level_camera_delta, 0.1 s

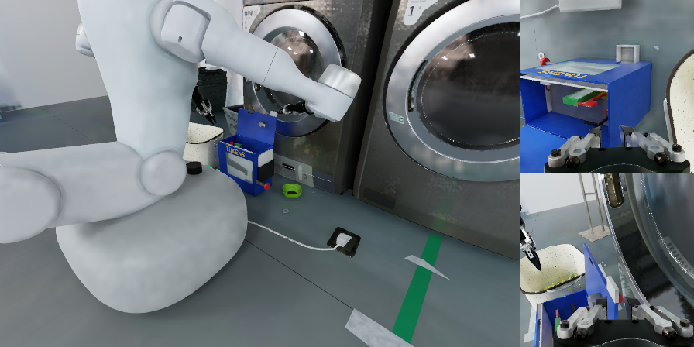R 94 328 1164, -57 37 73, 82 16 56, 21. L -241 406 1272, 54 83 -17, -65 53 54, 22. Camera 728, 0 49 87, 100 0 0

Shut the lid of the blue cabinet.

R495501504500500500499 L500500500500500500501
